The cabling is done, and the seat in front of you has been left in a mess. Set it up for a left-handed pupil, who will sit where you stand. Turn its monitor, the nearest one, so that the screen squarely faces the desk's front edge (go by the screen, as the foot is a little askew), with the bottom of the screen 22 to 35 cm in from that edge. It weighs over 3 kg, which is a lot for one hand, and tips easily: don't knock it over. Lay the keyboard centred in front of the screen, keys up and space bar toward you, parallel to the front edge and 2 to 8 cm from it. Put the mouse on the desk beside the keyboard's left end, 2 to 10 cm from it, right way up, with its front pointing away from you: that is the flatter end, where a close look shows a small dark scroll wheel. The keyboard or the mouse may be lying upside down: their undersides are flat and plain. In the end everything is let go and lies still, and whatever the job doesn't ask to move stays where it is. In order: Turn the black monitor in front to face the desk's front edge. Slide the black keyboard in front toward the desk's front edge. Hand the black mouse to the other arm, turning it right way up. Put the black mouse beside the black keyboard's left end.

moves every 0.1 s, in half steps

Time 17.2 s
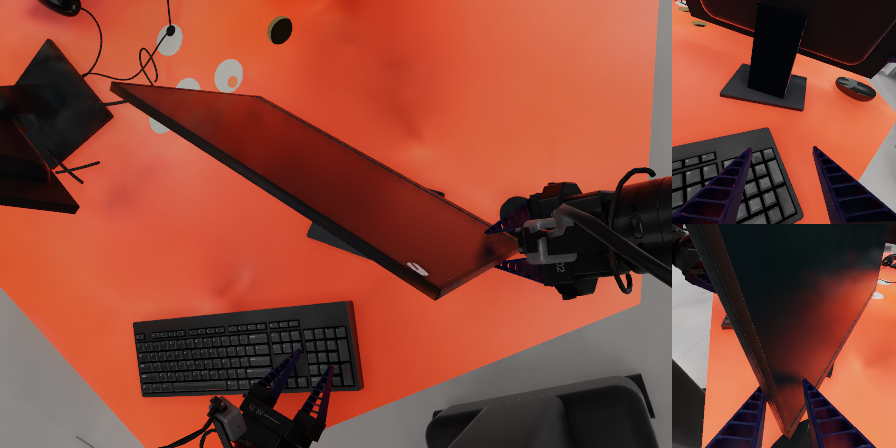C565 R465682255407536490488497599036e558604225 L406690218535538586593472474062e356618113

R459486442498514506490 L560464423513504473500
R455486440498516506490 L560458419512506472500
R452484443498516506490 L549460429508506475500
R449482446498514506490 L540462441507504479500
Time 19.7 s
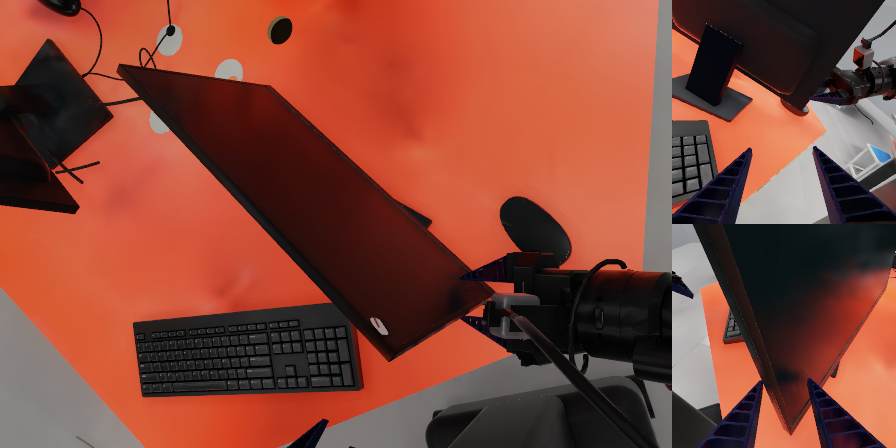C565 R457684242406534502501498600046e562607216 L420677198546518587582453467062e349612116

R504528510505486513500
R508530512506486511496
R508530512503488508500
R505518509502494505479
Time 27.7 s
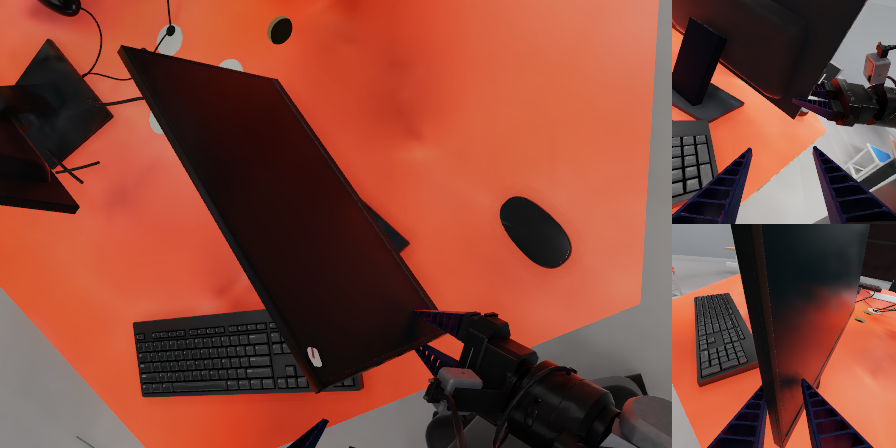C565 R441682232410523537535485593034e555627179 L420677198546518587582453467062e349612116

R458480476502510505490
R459480479501510507490
R463480485502510505490
R472480490500506504490
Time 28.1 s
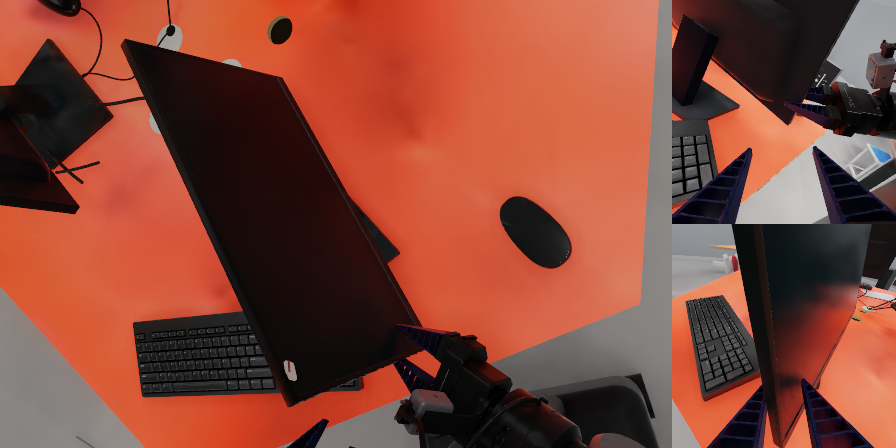C565 R435681228413523544541485590034e548630168 L420677198546518587582453467062e349612116

R476482494502504505490
R477484493502504505490
R481484494502504505490
R486488496504502506490
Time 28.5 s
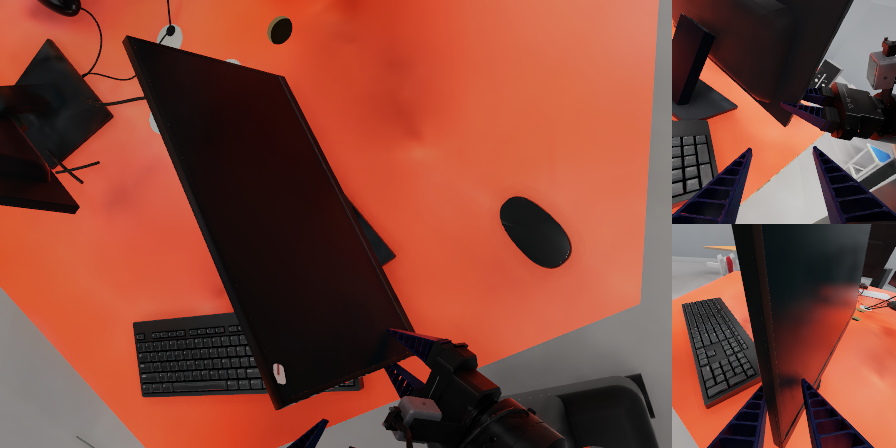C565 R433681227415523547544485588034e545632164 L420677198546518587582453467062e349612116

R488494497504500506490
R492492499504500506490
R493492501504500506490
R496494500505500504490
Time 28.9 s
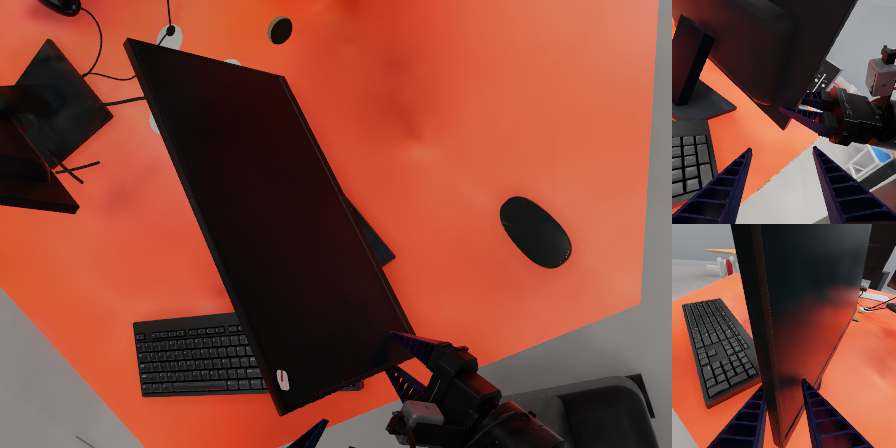C565 R433683226414521547545485588034e543632162 L420677198546518587582453467062e349612116

R495494502505500504490
R495492502504500506490
R495490502504500506490
R495490502
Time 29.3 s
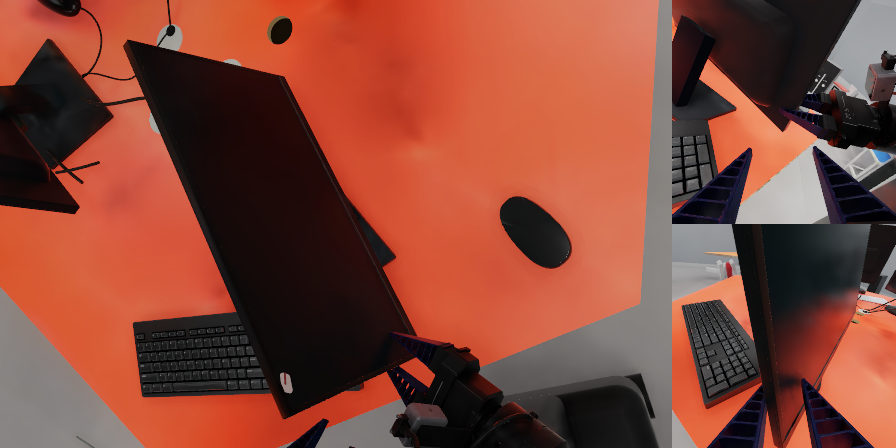C565 R433683226414519548545484588034e542632161 L420677198546518587582453467062e349612116

R495490502
R495490502
R495490502
R495490502
R495490502
R495490502
R495490502
R495490502
R495490502
R495490502
R495490502
R495490502
R496492505502498501514
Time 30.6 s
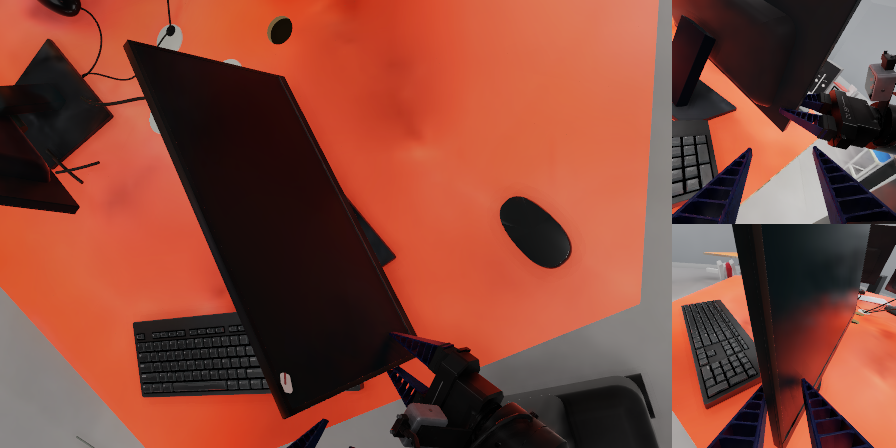C565 R433683226414519548545484588035e542632161 L420677198546518587582453467062e349612116

R496494505502500501506
R500498504502500501514
R507504505500502500508
R514502502501502498519 L507502509496498498500
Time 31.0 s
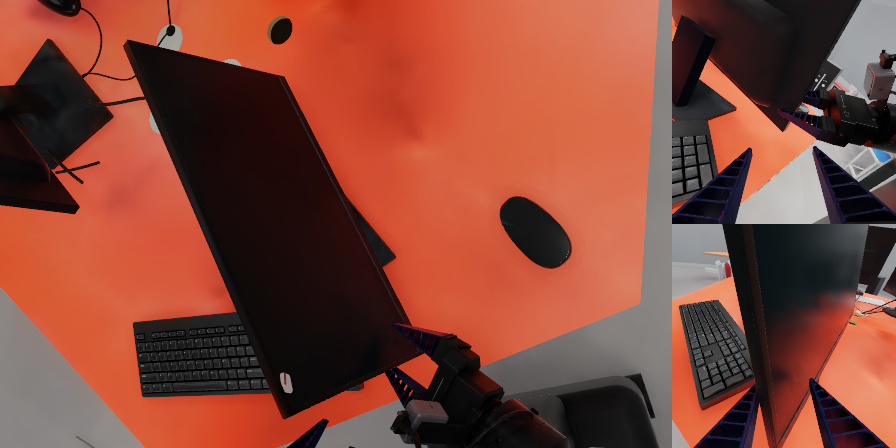C565 R433683227414519548546483587053e542632161 L420678198545519587582453467062e350613116

R519500495500500500514 L513502521493498495500
R538492487500500500516 L523500538489496491500
R554490484498502499510 L532502552483496489500
R574492500489508500509 L536498558483494489500
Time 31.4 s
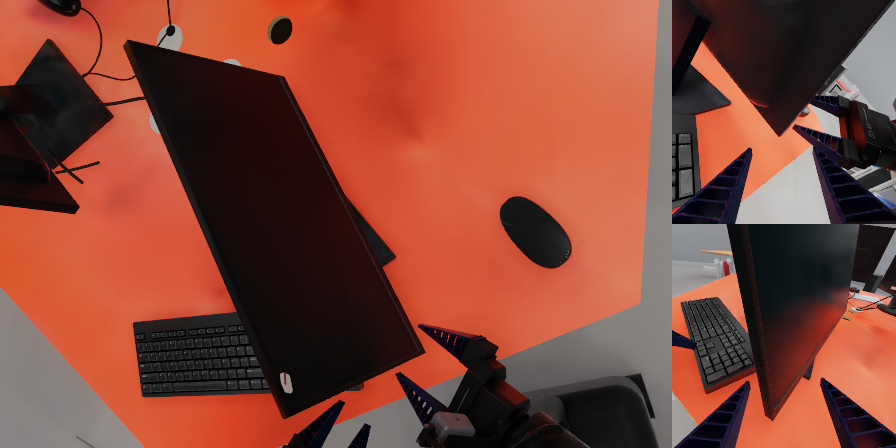C565 R443683225415520550547485587073e547626159 L425679206545525586579445475062e354616114

R586496518485514500505 L536498558483494489500
R589500535483518499505 L533502555489496491500
R588504543478520500500 L527504555494496493500
R565502536484516498500 L523510549497498497492
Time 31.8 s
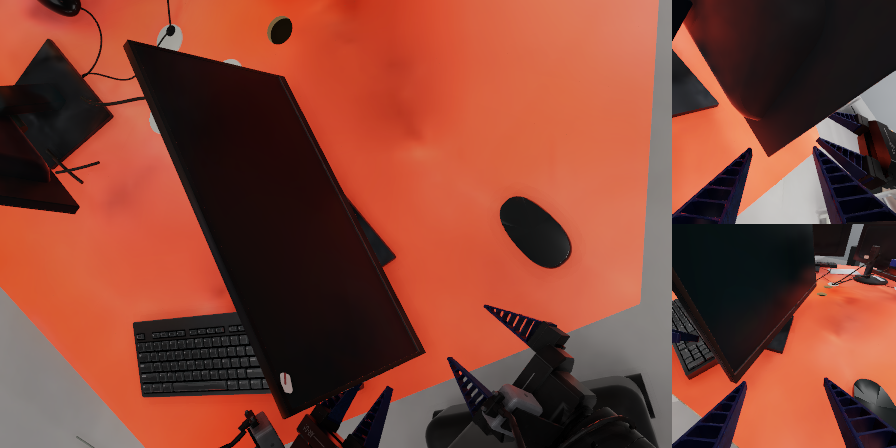C565 R460683232423528557558497581078e553617158 L432680218544529585576438481060e367625111

R543500522490510498500 L518512544500498500492
R520498510496504500500 L515514537499500502489
R506500502 L513512531500500500493
L508508523500500500481
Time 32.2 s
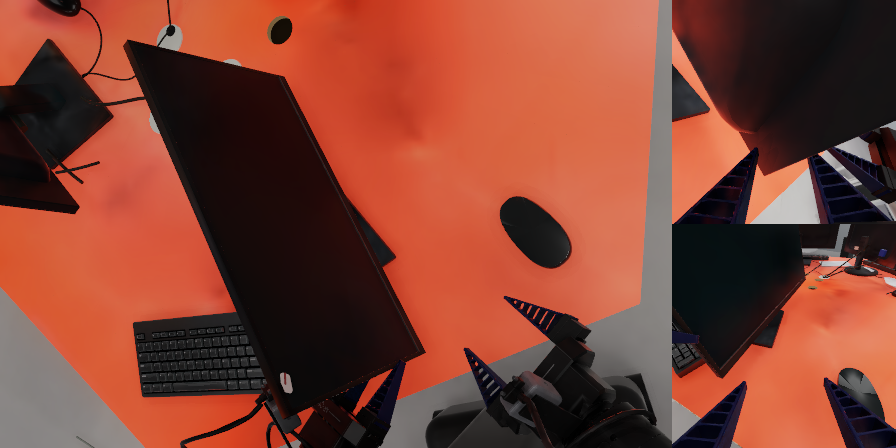C565 R465683234425530558561499579078e555615158 L437682224545530584576438482046e375631112

L503506519502500501484
L494502515501498503469
L488502512501496503474e508504501
R500500500 L500500500500500500476
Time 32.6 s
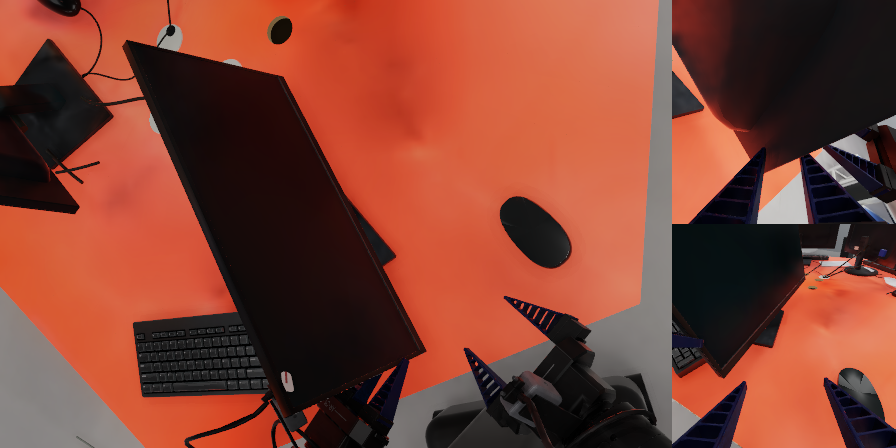C565 R465683234425530558561499579078e555615158 L438683224546530584576438481033e376632112

L500500500500500500478
L499500502500500500481
L499500502500500500481
L499500502500500500481
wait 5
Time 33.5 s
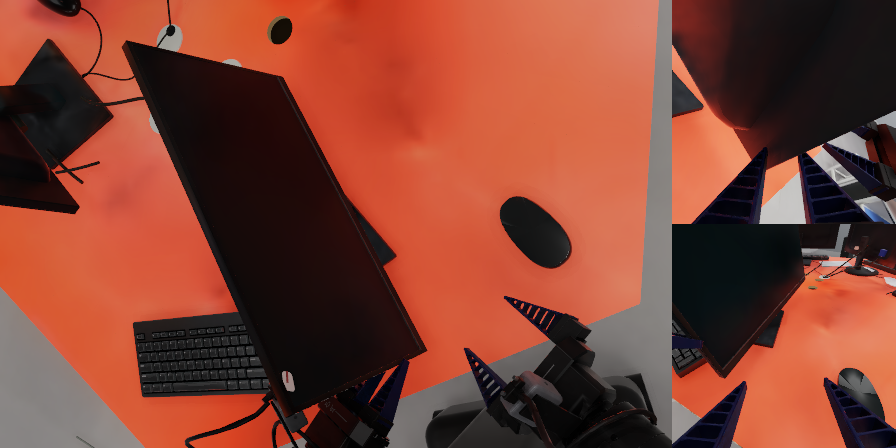C565 R465683234425530558561499579078e555615158 L438683223546530584576438481032e376631112

L499500502500500500523
L499500502500500500523
L499500502500500500517
hold
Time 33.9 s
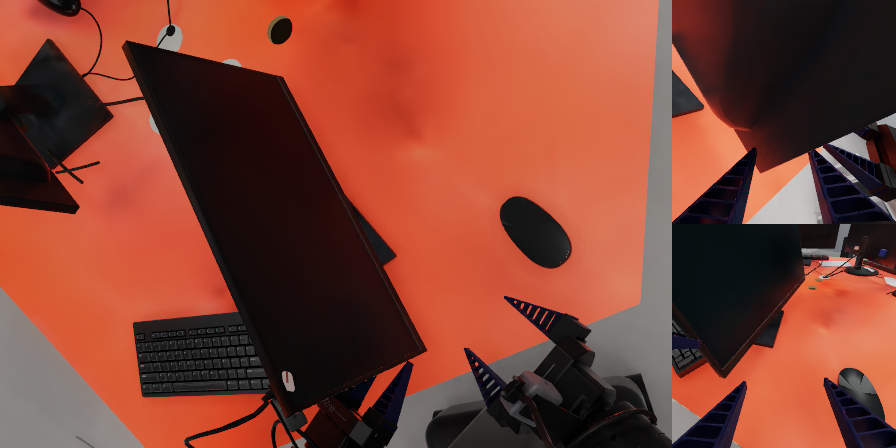C565 R465683234425530558561499579078e555615158 L438683224546530584576438481053e376632112

hold
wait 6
L499498502
L500498504499500497500
L501498509
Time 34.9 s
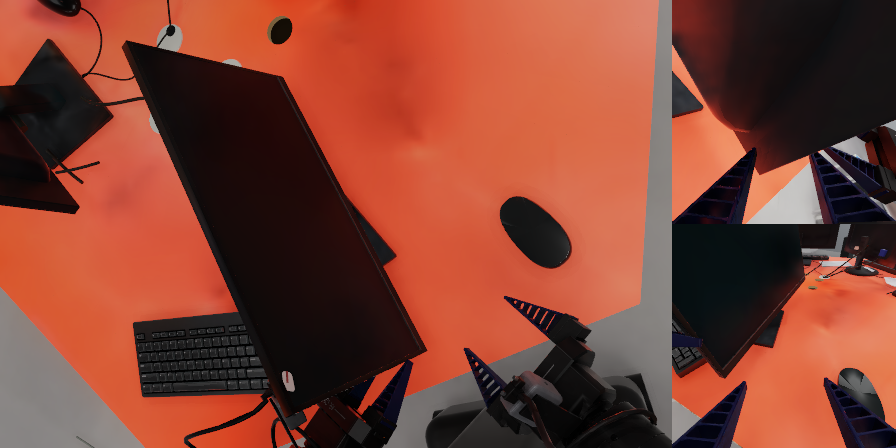C565 R465683234425530558561499579078e555615158 L438682224546530583575437481053e376632113

L500498511500500496500
L499498508498500495500
L500500504
L499498502501500498485
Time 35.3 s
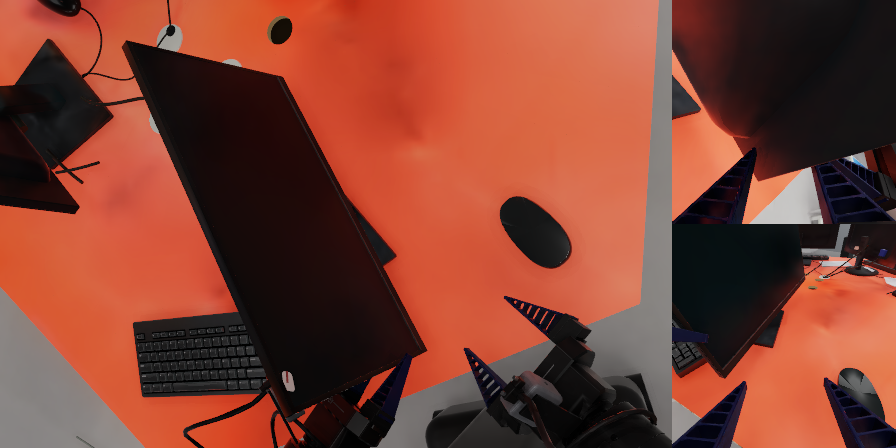C565 R465683234425530558561499579078e555615158 L438682226547529583573434482050e376633114

L500500500500500500485
L500502500500502500491
L500502500500500500492
L500502500500500500492
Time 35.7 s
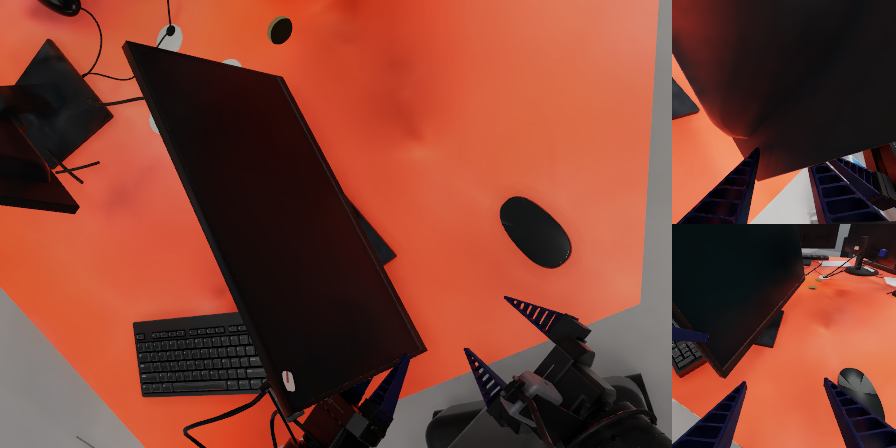C565 R465683234425530558561499579078e555615158 L438682226548529583573435481047e375633114

hold
L498502499498500499460
hold
hold
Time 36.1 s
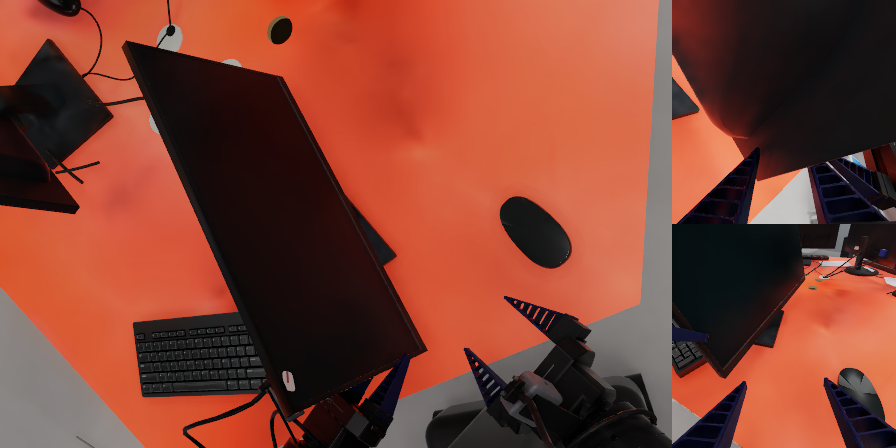C565 R465683234425530558561499579078e555615158 L438682226548529583573435481047e375633114

hold
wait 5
L499500502
L499498502
L497494503
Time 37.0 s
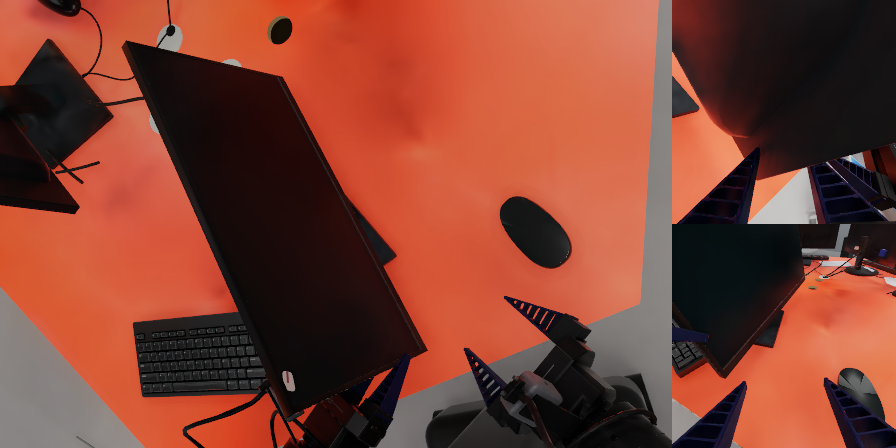C565 R465683234425530558561499579078e555615158 L438682226548530583573434482046e376633114

L496490505498500499490
L494488508
L494484510499498497490
L490482509499500497490
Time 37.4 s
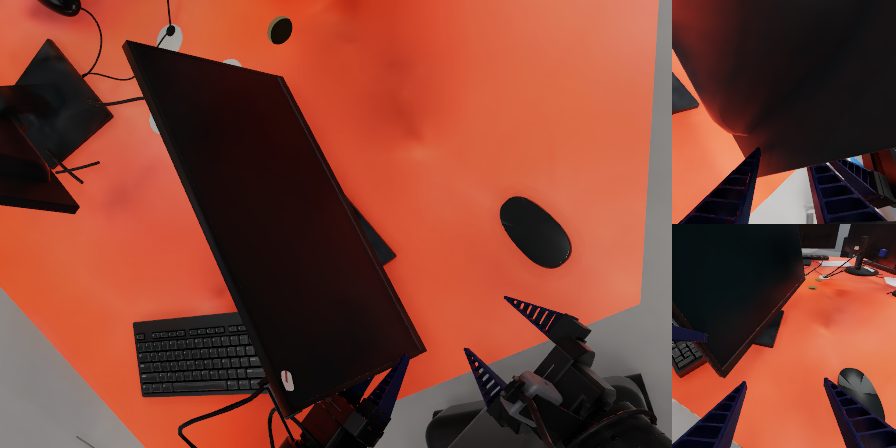C565 R465683234425530558561499579078e555615158 L438681225549532581572433483045e377632113

L484480506
L478486502503504499490
L475488498504508500490
L470486498504510500490
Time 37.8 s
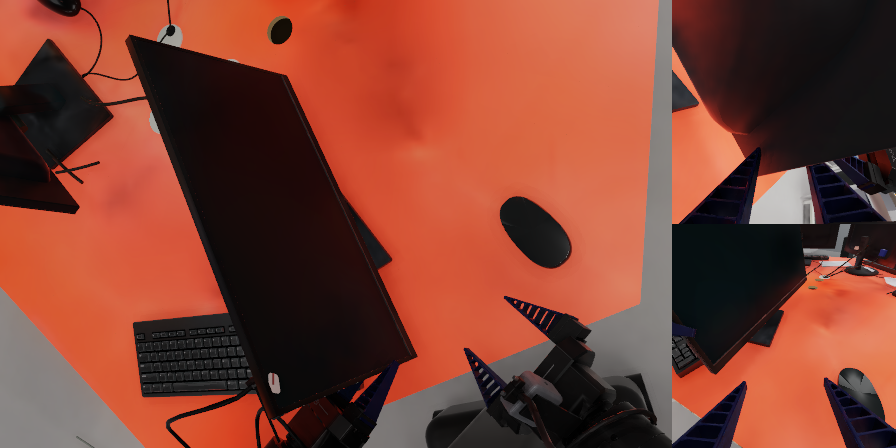C565 R465683234425530558561499579078e555615158 L435681223554533578570432480044e367630115

L465486496504510500490
L477488503506506500490
L489490511506500502490
L494488515
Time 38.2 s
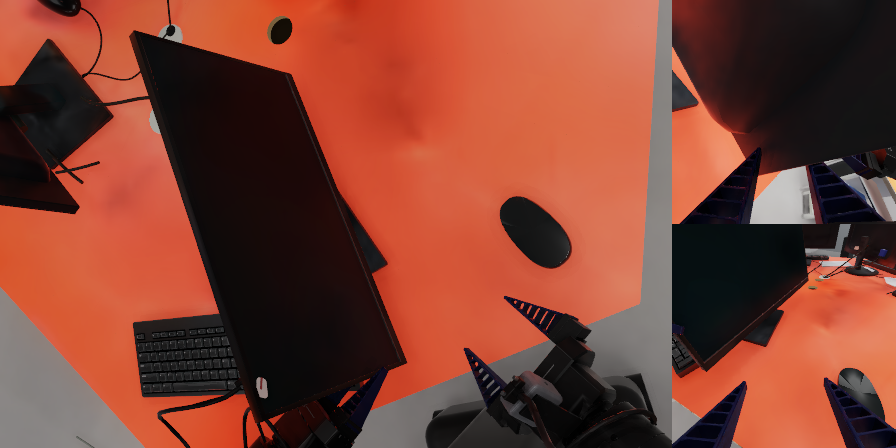C565 R465683234425530558561499579078e555615158 L432681221557533575569432477044e356626121

L494486515
L492488514
L492488514e492500508
L492488514
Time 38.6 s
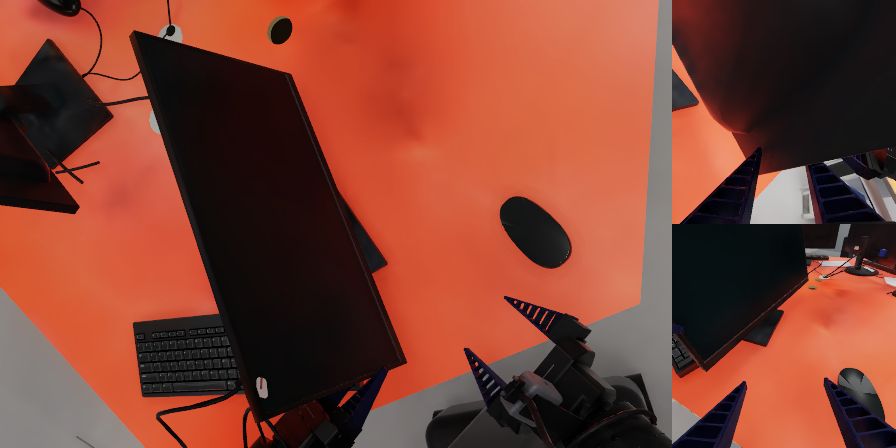C565 R465683234425530558561499579078e555615158 L432681221557533575569432478043e356626120

L494486515506498500490
L494486515506498500490
L494486515506498500490
L494486515506498500490
L494486515506498500490
L494486515506498500490
L490486513504500500490
L486486512
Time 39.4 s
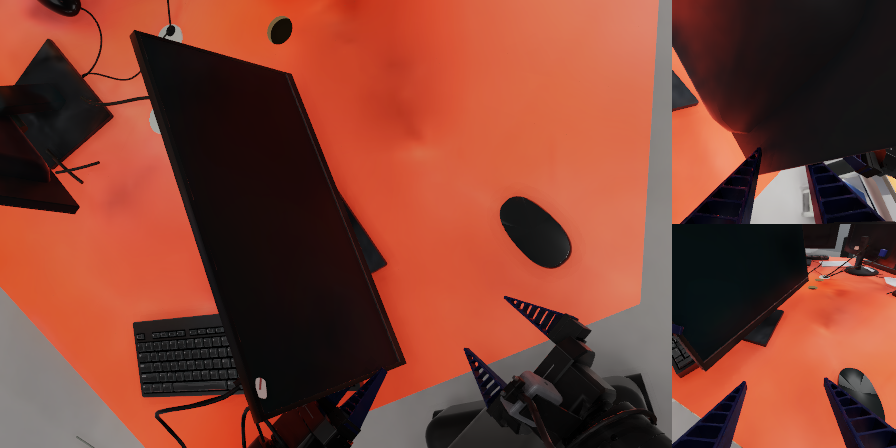C565 R465683234425530558561499579078e555615158 L431681221558533575569432477043e353625123

L478484506504504500490
L473484502503506499490
L468486500504512500490
L462486497505514498490e414438598
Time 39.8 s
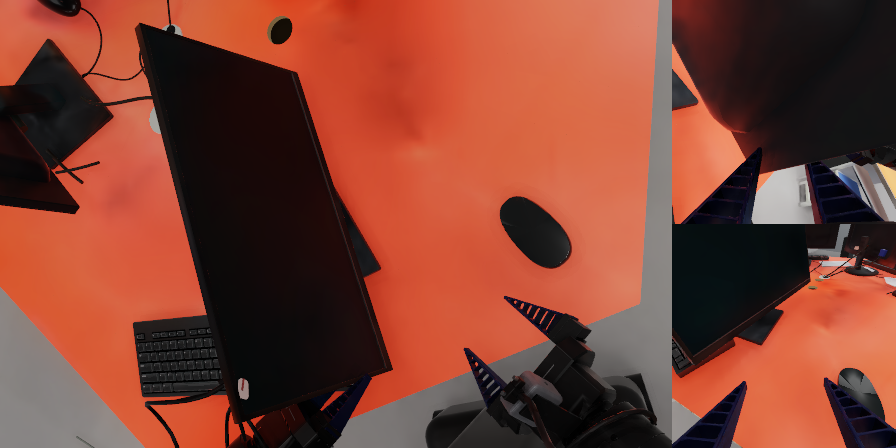C565 R465683234425530558561499579078e555615158 L426680219563533570566430473042e340617134

L453490493506518502490
L448492494506520502490
L446492495504520502490
L443492496504520500490
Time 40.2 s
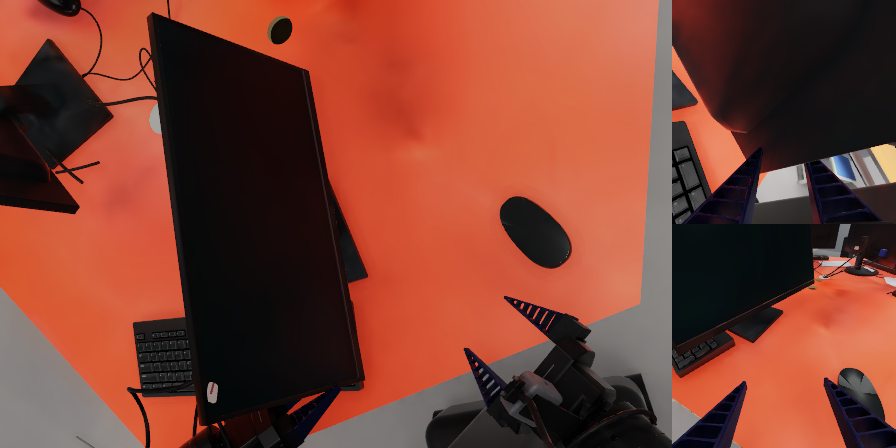C565 R465683234425530558561499579078e555615158 L416679215573532560561430464041e329603150

L442494498506522500490
L440496499504522502490
L440496503504520502490
L439496505504520502490
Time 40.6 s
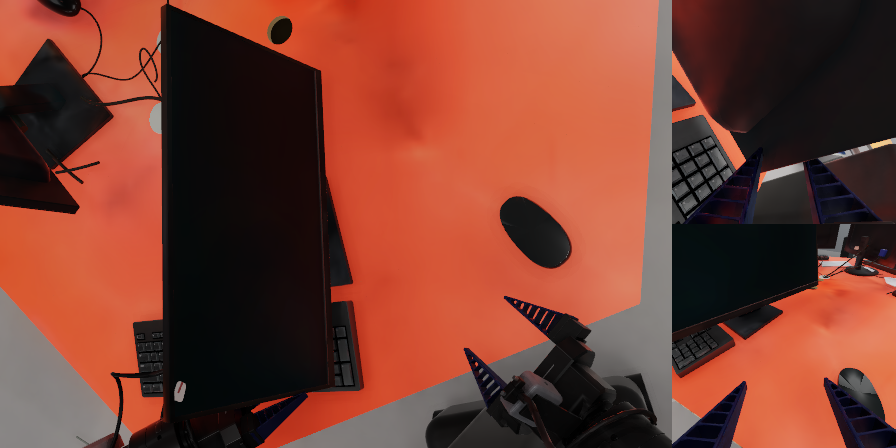C565 R465683234425530558561499579078e555615158 L405679212582532548554430454040e327596158

L438498509503520503490
L437498511503520503490
L437496515504518502490
L438496518504518502490
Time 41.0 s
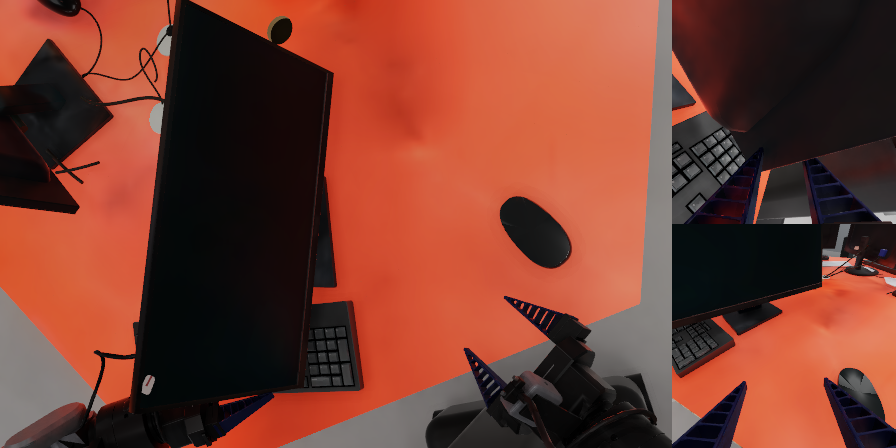C565 R465683234425530558561499579078e555615158 L393679211588532535546430446039e327595163

L443496522504518502490
L444498525504518502490
L453498524504514502490
L460496524504512502490
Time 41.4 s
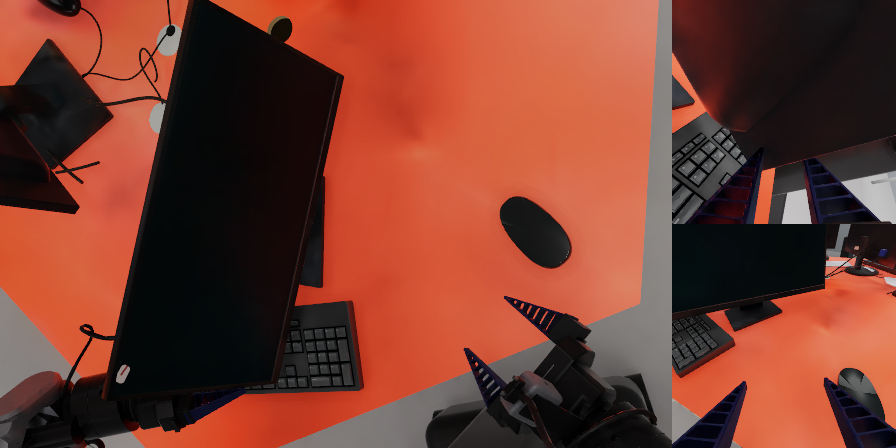C565 R465683234424530558561499579078e555615158 L383679212592532522539430440038e327598168

L468496524504508502490
L475498524506506502490
L485502520506504500490
L492504518506500500490
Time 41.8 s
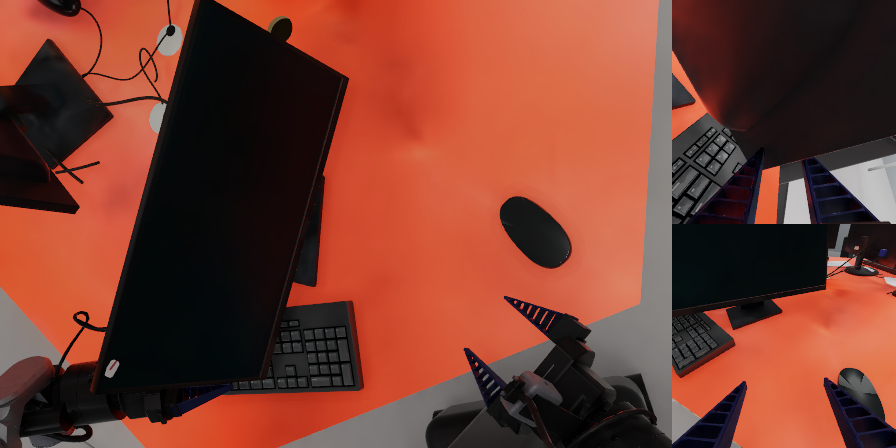C565 R465683234424530558561499579078e555615158 L379680213593532518536430438038e328600172

L498504514507498499490
L499506513507498499490
L500502515507498499490
L500500515506498500490
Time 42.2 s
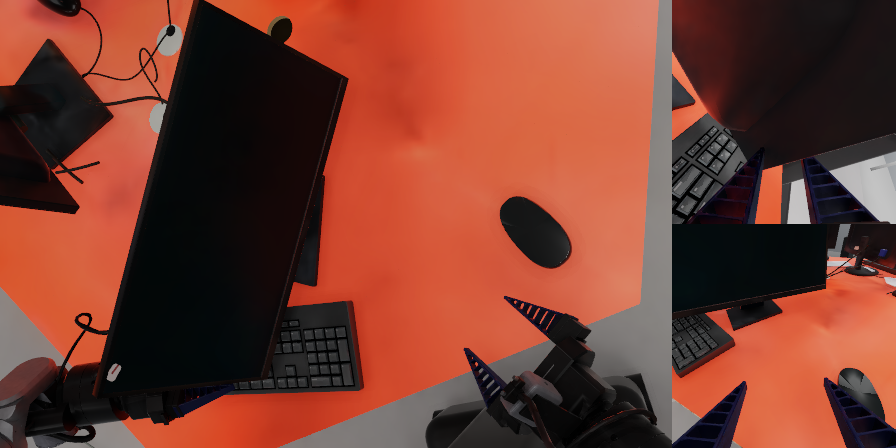C565 R465683234424530558561499579078e555615158 L378681212593531518535432436037e329602172

L500500515504496500529
L499500513504496502529
L501498509504498502523
L501500498500502500506
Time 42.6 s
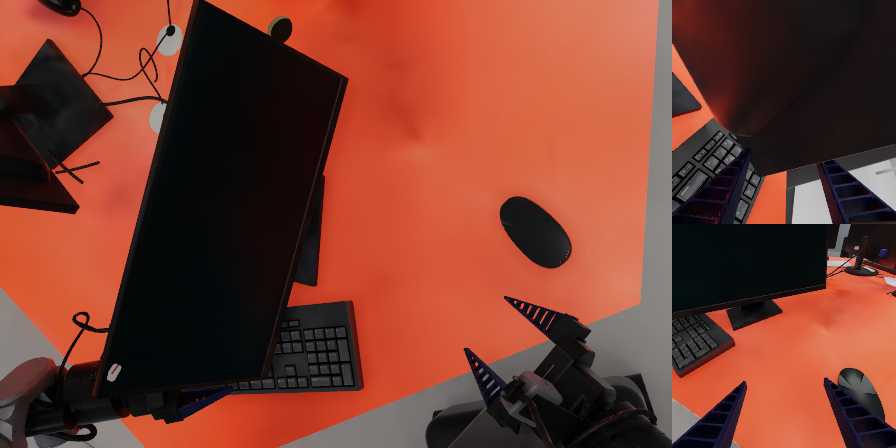C565 R465683234424530558561499579078e555615158 L378681214593531521537433436065e329602171

L500502496506496500500
L500502496514492502500
L499504487525482502500
L499502487536472502500
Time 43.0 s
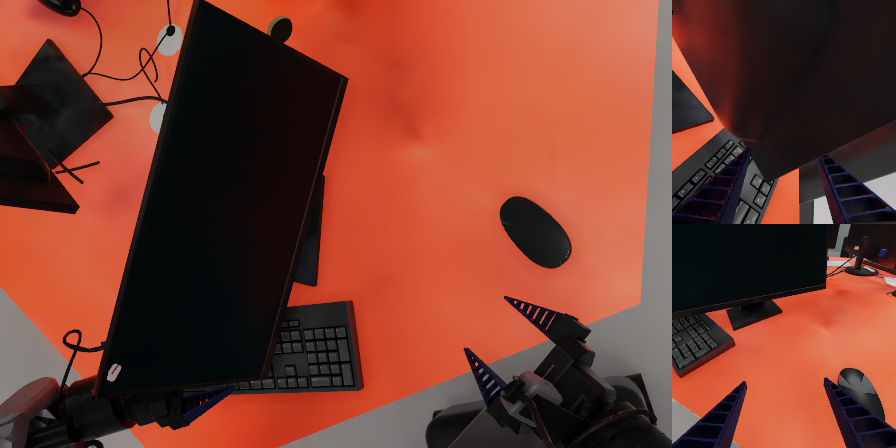C565 R465683234424530558561499579078e555615158 L377681214590527536545445430065e328601165

L497504481532464507500
L498500488528458512500
L503496493521454513500
L505494493514452514500
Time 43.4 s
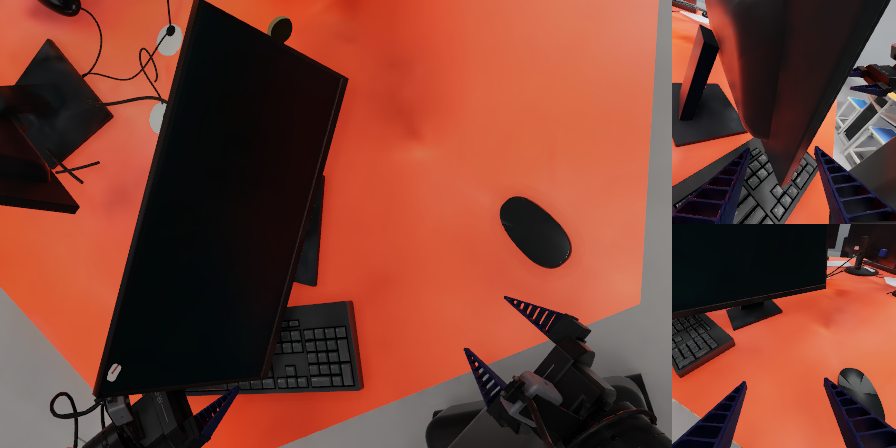C565 R465683234424530558561499579078e555615158 L375681214569525568572465440065e328598152

L506492496506452516494
L507492499500454515494e509478443
L511492500496458514489e509482452
L507490503495462513492
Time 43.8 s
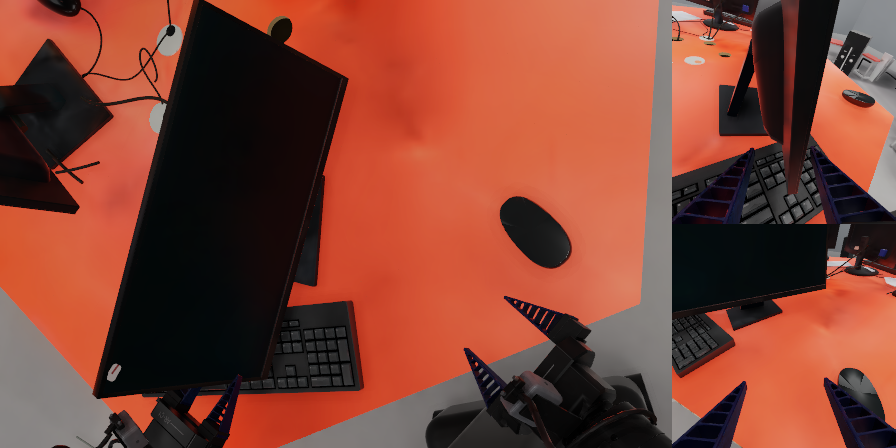C565 R465683234424530558561499579078e555615158 L374680216538531587592477468055e329594142

L509492499494474508493
L509492499496484505500
L507496499499492502500
L509498499
